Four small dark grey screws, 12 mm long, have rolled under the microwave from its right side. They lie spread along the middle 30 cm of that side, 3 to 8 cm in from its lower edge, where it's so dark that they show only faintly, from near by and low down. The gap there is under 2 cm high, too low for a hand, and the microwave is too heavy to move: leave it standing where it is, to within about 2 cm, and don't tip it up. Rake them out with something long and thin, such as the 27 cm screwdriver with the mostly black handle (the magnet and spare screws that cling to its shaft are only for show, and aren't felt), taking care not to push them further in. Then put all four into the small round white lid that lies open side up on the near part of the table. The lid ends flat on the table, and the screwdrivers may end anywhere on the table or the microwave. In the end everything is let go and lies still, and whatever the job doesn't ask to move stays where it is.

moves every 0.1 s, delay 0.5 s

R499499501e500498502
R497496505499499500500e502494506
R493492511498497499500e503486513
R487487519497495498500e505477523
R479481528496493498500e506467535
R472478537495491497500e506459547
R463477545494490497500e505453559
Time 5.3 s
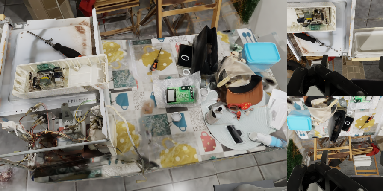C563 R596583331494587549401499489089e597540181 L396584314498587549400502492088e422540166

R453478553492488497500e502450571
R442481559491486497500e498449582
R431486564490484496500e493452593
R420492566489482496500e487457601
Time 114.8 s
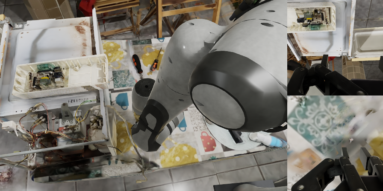C563 R508719322500600500440500420028e541553291 L396584314498587549400502492088e422540166

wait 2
R504504498
R506508496
R507510495
R508512494
R508512495
R507512495
R506510496
R505509497
R504508498
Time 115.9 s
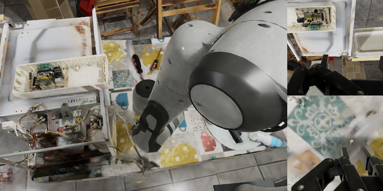C563 R508720321500600500440500420028e540554291 L396584314498587549400502492088e422540166

R503507499
R502507499
R502506500
R501506500
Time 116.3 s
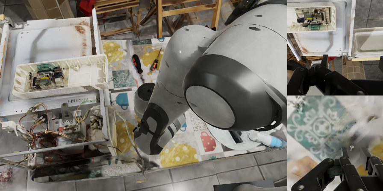C563 R510723320500600500440500420028e540556292 L396584314498587549400502492088e422540166

R501505500
R501505501
R500504501
R500504501
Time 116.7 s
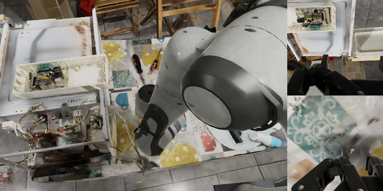C563 R511724320500600500440500420028e539557292 L396584314498587549400502492088e422540166

R500503501
R500503501
hold
hold
hold
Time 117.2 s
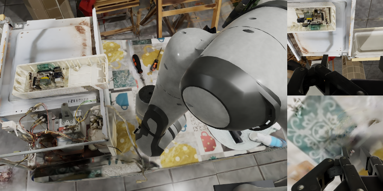C563 R511724319500600500440500420028e539558292 L396584314498587549400502492088e422540166

hold
hold
R500499500500500500472
R500500500500500500472
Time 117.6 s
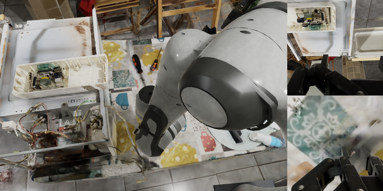C563 R511725320500600500440500420028e539559293 L396584314498587549400502492088e422540166

R500500500500500500475
R500500500500500500484
R500500500500500500493
R500500500500500500495
R500488500500500500495
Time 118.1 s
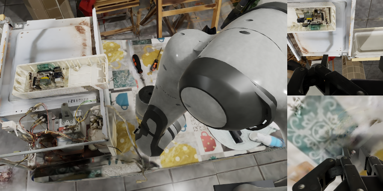C563 R511725320500600500440500420020e539559293 L396584314498587549400502492088e422540166

R500477500500500500495
R512461504500499500495
R526447507500498499495
R541454509499497499495
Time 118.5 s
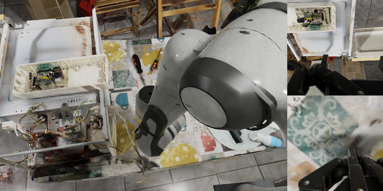C563 R511725320500600500440500420006e539558293 L396584314498587549400502492088e422540166

R551466510498496498495
R556479510497495498495
R545488505497496498495
R542492505498495499495
R541493506498495500495
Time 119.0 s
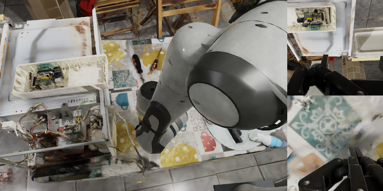C563 R512719323499600502441501419006e542554292 L396584314498587549400502492088e422540166

R543492508499494500495
R536491507499495500495
R533495507500496500495
R528498505500496501495
